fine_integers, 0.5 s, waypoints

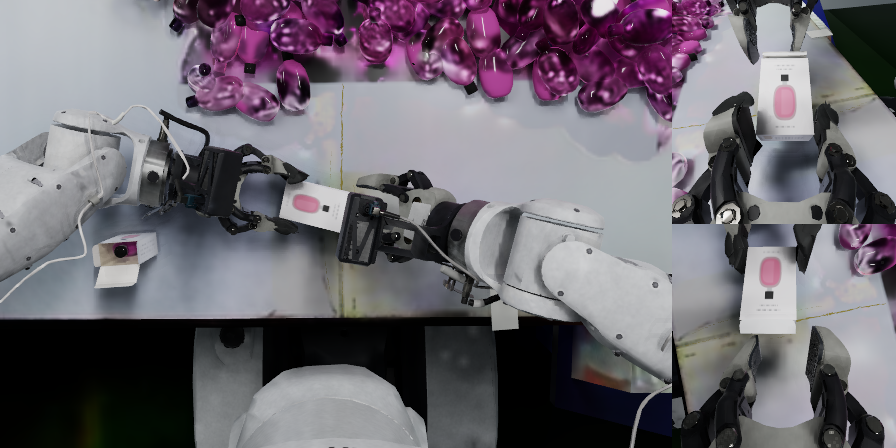R 258 -30 69, 15 69 -71, 98 -21 0, 44. L 263 54 60, -21 -97 -15, -98 21 0, 51. Camera 328 -5 863, -12 1 -99, -1 -100 -1
25806,-2958,6923,-19625,-15876,-8127,4410,26310,5411,6035,11504,-14236,9843,5067

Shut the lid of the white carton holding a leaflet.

26284,-1876,7319,-19635,-15842,-8199,4468,26416,5468,6082,11507,-14256,9849,4718
